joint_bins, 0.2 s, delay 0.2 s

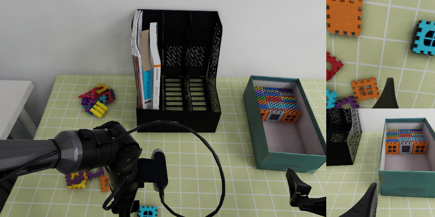R joints 1 -1 0 0 26 3, 169 -293 151, 93 2 -36, 1 -100 -5, 100. L joints -52 89 -45 -1 52 33, 150 109 70, -1 2 -100, -99 -11 1, 56. Camera -55 34 629, 65 -1 -76, 1 -100 1

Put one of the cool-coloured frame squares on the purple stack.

128 128 128 128 128 128 255 155 123 132 127 129 144 144
